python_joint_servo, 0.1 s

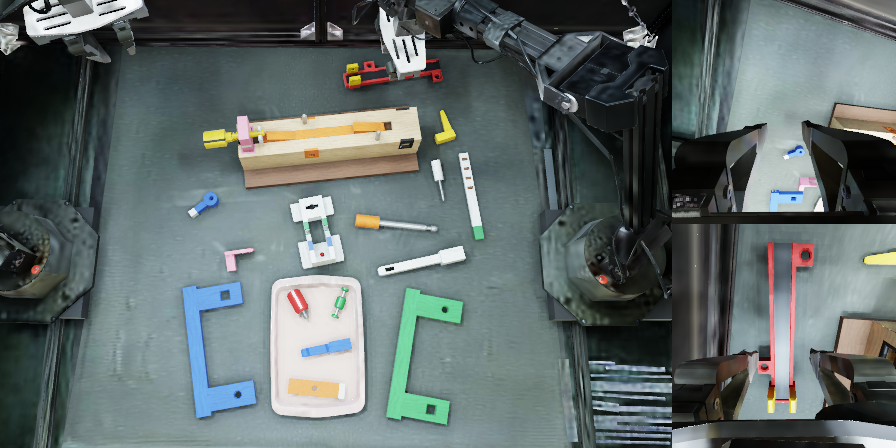R joints -47 32 -12 1 69 123, 355 -124 59, 0 0 -100, -98 -19 0, 45. L joints 58 -8 13 -1 80 -48, 270 292 227, 6 -6 -100, 27 -96 8, 29. Camera -180 -17 993, 25 -1 -97, 1 -100 1
right.servo_j([-0.822, 0.566, -0.204, 0.017, 1.197, 2.142])
right.gripper.move(0.045)
left.servo_j([1.012, -0.144, 0.229, -0.014, 1.401, -0.839])
left.gripper.move(0.029)

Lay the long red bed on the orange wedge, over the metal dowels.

right.servo_j([-0.818, 0.581, -0.218, 0.017, 1.195, 2.167])
right.gripper.move(0.046)
left.servo_j([1.019, -0.159, 0.242, 0.007, 1.384, -0.843])
left.gripper.move(0.030)
